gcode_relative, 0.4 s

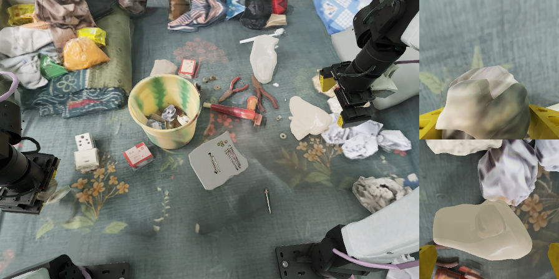R 340 -346 130, 5 -11 -99, -100 -8 -4, 94. L 191 341 66, 1 19 -98, 99 -13 -2, 58. Camera 48 18 552, 45 -9 -89, -9 -99 6

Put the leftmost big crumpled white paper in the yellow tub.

T1 G91 G1 X-2.5 Y-19.2 Z-4.3 A0.8 B0.9 C-3.8 S94.4
T2 G91 G1 X-0.5 Y-0.6 Z-0.2 A-0.2 B0.1 C0.1 S31.9
